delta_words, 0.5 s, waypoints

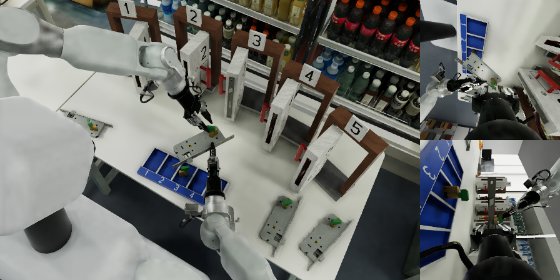R 6 1045 589, -3 -1 100, 0 -100 -1, 20. L -5 989 633, 50 85 -17, 25 4 97, 37. Camera 1179, 0 86 51, 100 0 0

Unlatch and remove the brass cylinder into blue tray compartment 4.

R up 1 tipaway 0 close 20 L right 5 down 4 near 2 tipaway 0 close 14
